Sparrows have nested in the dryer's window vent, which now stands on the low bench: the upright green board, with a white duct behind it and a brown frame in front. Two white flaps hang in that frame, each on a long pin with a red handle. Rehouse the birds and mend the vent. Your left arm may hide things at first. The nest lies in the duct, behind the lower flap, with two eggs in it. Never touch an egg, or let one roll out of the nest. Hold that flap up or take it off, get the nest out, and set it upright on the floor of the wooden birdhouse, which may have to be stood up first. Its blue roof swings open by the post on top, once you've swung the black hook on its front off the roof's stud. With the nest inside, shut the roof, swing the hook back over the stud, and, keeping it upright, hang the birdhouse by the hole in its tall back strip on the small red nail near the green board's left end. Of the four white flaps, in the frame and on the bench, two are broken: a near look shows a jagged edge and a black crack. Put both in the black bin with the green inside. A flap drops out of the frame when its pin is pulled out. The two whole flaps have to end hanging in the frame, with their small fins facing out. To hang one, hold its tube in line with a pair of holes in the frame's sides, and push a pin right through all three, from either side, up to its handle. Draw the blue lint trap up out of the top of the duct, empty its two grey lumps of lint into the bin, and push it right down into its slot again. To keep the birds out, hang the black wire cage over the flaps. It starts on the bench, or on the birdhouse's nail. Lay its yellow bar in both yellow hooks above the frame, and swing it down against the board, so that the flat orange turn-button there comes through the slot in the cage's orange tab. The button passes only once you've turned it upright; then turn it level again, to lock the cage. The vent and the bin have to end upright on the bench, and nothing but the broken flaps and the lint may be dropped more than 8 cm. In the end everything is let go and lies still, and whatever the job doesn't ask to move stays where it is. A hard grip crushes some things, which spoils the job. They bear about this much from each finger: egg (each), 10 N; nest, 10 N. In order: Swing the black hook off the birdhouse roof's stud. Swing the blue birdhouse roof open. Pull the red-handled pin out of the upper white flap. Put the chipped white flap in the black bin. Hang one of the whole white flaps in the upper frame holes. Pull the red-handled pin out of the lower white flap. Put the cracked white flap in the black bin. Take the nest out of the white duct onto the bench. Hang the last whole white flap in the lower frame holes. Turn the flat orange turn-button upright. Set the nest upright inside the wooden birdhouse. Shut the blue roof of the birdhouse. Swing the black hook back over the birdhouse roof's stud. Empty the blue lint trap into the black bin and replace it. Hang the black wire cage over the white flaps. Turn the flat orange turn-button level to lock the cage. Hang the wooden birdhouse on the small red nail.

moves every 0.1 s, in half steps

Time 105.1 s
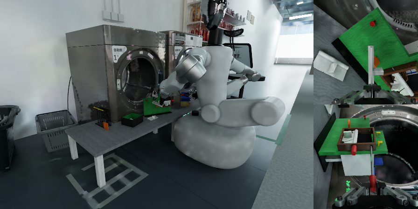C517 R561589628401500515500400500014e714541615 L509598574491562578533428561003e539516434

L525490497533482488498
L527490497533482488498e553498491
L526492501531482488498e540504494
L532494505531484490498
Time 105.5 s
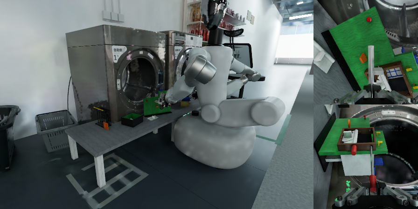C517 R561589628401500515500400500014e714541615 L516595575486542590521413544003e550517433

L530488514533484490498
L526484522535484491498
L526480534537484491498
L526480544535482491498
